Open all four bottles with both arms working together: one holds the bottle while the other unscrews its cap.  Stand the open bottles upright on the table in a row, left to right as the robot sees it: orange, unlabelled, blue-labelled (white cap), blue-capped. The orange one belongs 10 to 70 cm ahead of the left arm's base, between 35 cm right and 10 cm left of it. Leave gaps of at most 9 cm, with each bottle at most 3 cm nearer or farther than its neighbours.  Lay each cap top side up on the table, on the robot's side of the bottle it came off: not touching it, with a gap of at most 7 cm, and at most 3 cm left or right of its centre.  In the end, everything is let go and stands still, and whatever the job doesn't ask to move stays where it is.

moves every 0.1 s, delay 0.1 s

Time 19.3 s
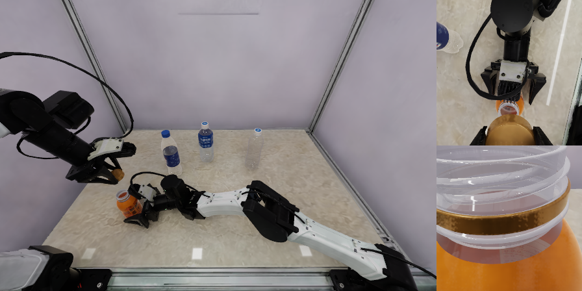C539 R422638329402517492492503600093 L430593329535593513518507402039

R497481498502499504500 L497501500
R498481499501499504500
R498482500501500504500
R499484501501500503500
R499489501
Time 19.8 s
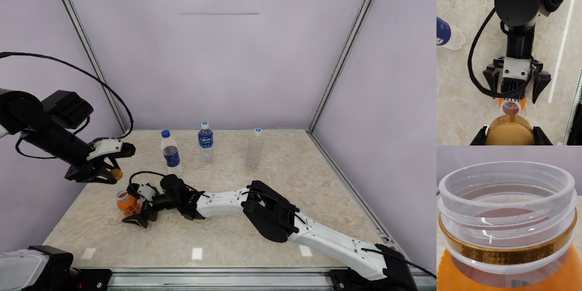C539 R421634329401514492492502600093 L429593329533593515519509402039

R500496501
R500504501
R501508500
R501508500
R501509500
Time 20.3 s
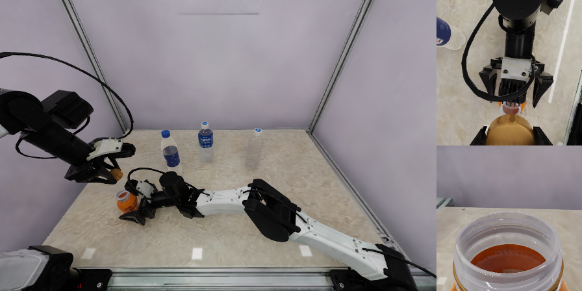C539 R421631329401512492492501600093 L429593329533593514519508402039

R501508500
R501508500
R501508500
R501508500
R501508500
R501508500
R501508500
R501508500
R501508500
R501507500
R501507500
R501506500
R501506500
R501506500
R501505500
R501505500
R500494500500500500500 L499504499500497500490
R499483500501500501500 L498509498500494500490
R506474502500501500500 L496520485499489500490
R513464503500501499500 L494527474499486501490
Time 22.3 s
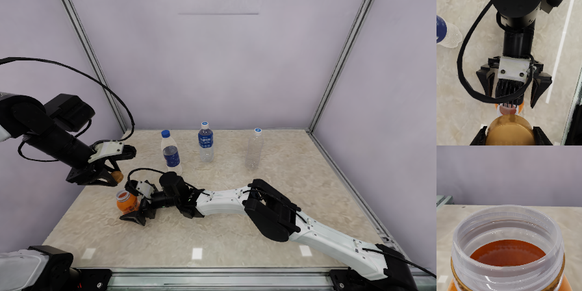C539 R421633329401514492492502600093 L429596327533593513522506403039

R524459501499501498500 L492536465499484502490
R528447500500500500500 L491541464499482502490
R535441506502499504500 L490549472499480501490
R541442515504498507500 L490555479499478500490
R554447526506497510500 L491558489500478499490
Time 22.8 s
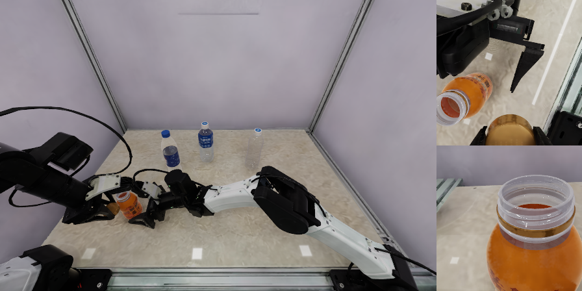C539 R431630325403524491492508599093 L427613311531594514536502407039

R563451532507497511500 L493558496501479499490
R570450531509497513500 L496551505502483499490
R571446527511498515500 L498543510503487499490
R571442522514499517500 L499528511504492499490
R571441519517500518500 L497519507503496500490
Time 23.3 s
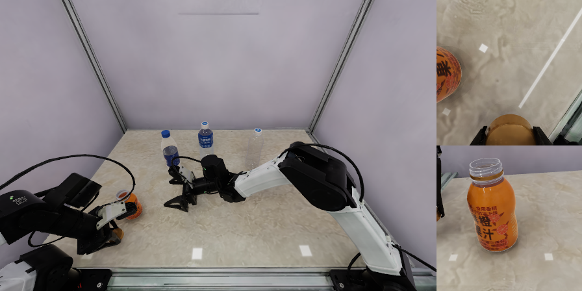C539 R462625338403523494495507600093 L424637305529594516554498416039

R572443520519503518500 L498513507503498501490
R573446521521506517500 L498512506503498501490
R574449524522510515500 L498512506502499501490
R575451525523513514500 L498511506502498501490
R576452525523516513500 L498508507502498501490
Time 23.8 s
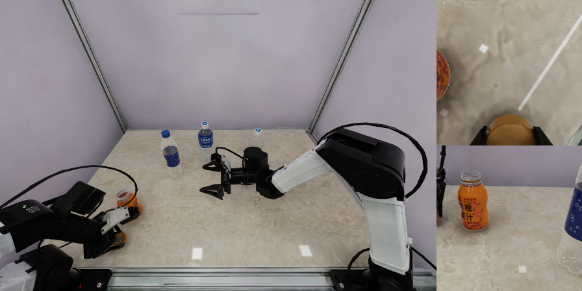C539 R489616346401513506506495600093 L424642305529594516555498416039

R577454525523518512500 L498506506
R578457524522520511500 L498503506502498501507
R578459524520522510500 L498502505
R578462525515522509500 L497501505502499502514
R579465526511523508500 L497501504501499502506
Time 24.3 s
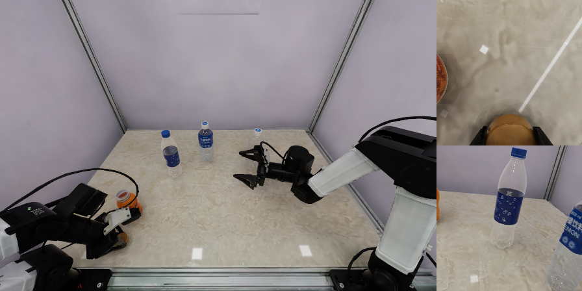C539 R523607356406502535533479592093 L424643306530594518555498416042

R573477537502521508500 L496501504501499502514
R568492545494518509500 L496501503501499502507
R550504549487512510500 L496491502501499502507
R535513549483506510500 L496482501
R518505539488502509500 L496471499
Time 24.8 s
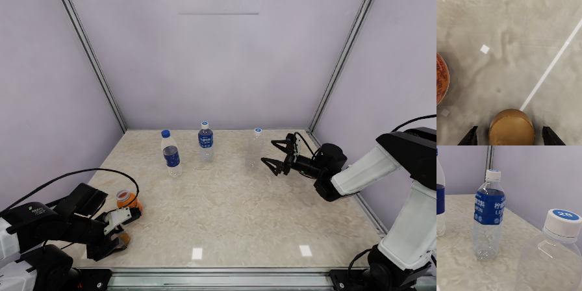C539 R549607374418499558558490581093 L424643305528594517555499417055

R511497530493501507500 L496462499
R506495516496500504500 L496470498
R503496509498499503500 L495484494
R502498505 L495495492497501502500
R502499505 L496496494497501502500
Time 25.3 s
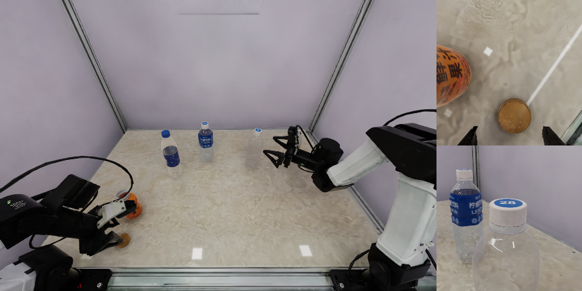C539 R551607380419498559559497581093 L424635306529594520556500417055

R502497505 L498495497
R503497505 L498495499
R502497505 L499495500
R501498503 L499496501
L500498500
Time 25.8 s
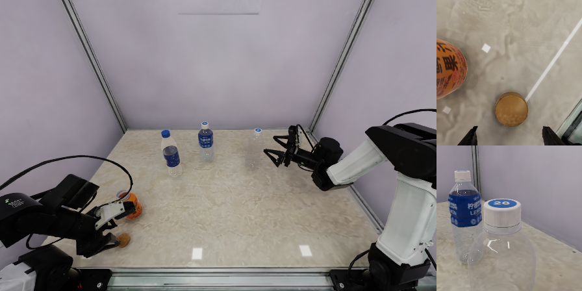C539 R552606381419498559559498581093 L423634305528594518555500417055

hold
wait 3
R496505502499500499500 L499497497500501501500
R493510504498499499500 L497494493499502501500
R485520508497497499500 L498484495500506502500
R478529511496495499500 L500476497501509503500
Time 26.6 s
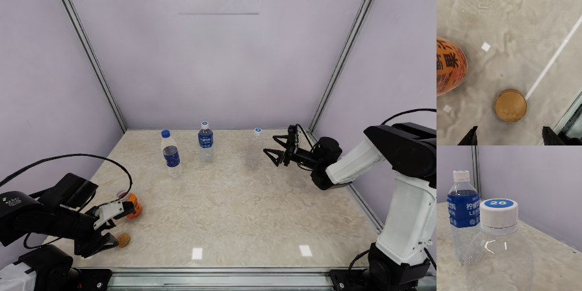C539 R551608383419498558558499581093 L422632304527595517554499416055

R472531511496494499500 L503471500503515504500
R468527509497493499500 L504470500504518505500
R471517506500494499500 L504474499504522506500
R476512506501495500500 L504476499504524506500
R480511504501496500500 L504477500505525506500
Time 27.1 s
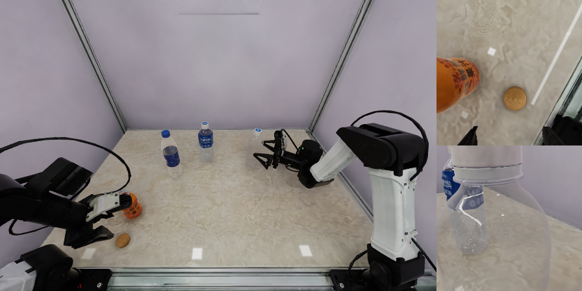C539 R542619388415502553553502585093 L424619307527594519537508407055

R482511503500497500500 L505479500505526507500
R486506500501497500495 L506480501505527507500
R490500499501498500495 L507480502505527507500
R495496497501499500477 L507481503506526507500
R497495496501500500480 L507481503506526507500
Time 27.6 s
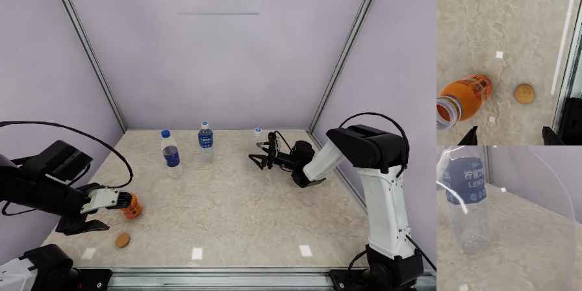C539 R539622389414502551551503586085 L427611309526595518510515402055

R498495495501500500461 L507481503506526507500
R499494495501500500473 L507481504506526507500
R499491497501501499483 L508480505507526507500
R500488499500502498484 L508480505506526507500
R493470496503502498484 L508480506506525507500
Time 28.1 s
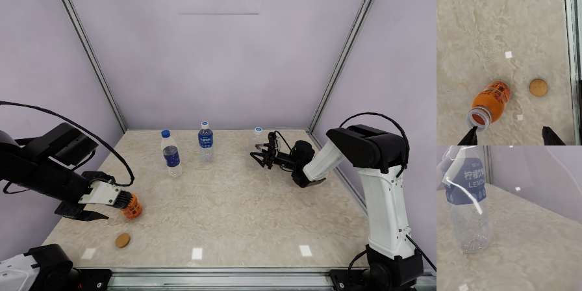C539 R539622389414502551551503586059 L431601313524596518476523406055

R487452492506502497484 L508479507506525507500
R467437478511502497490 L508480508507525508500
R450434465514501496490 L509479508507525508500
R435451454512500495490 L509479508507524508500
R430470452508500493490 L509479509507524508500
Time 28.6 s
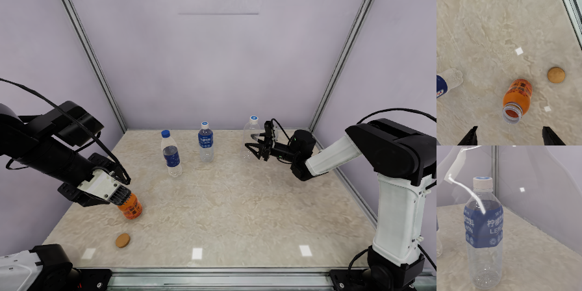C539 R525600381412497547548492588059 L436592318522595520449529419055

R430492456503500491490 L509479509507523508500
R431504460499499490490 L509480510507523508500
R431508463498499490490 L509480509507523508500
R429506465498498490490 L509481509507523508500
R429513463498498490490 L509484507506522507500
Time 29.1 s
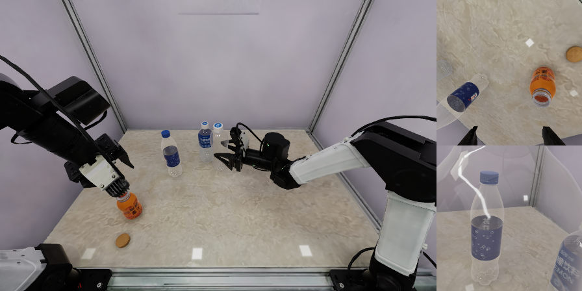C539 R494597361408504538537489592059 L441582324521595524428532438055

R430525462497498489490 L508486506506520506500
R431529461498500490490 L506492503504514505500
R431525461500502492490 L505494501502509503500
R430515462503504497490 L503498498501505502500
R429506462505506501490 L502500498500503501500
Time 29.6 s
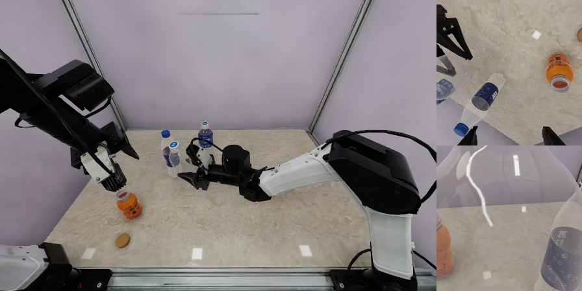C539 R467605345406513531530490595059 L443578326522594526419532452055

R439508468506507503490 L501502497
R450514473505507503490 L501502496
R470516483504506502490 L500502497
R482512489503504501490 L500502497
R493499496503504503490 L500502497
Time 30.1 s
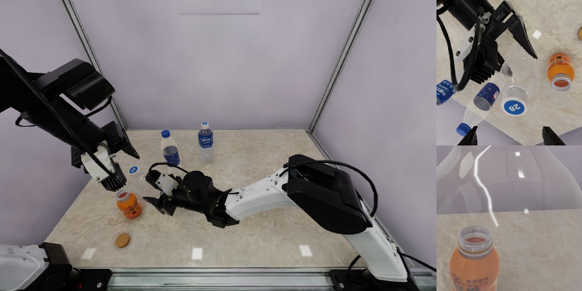C539 R445616330406513531530487595059 L444578326522594526418532453055

R496487499504503504490 L500502497
R497483501504503505490 L500502497
R498484500504502505490 L499502498
R498485500504502504490 L498502498
R498485499504502504490 L498502499
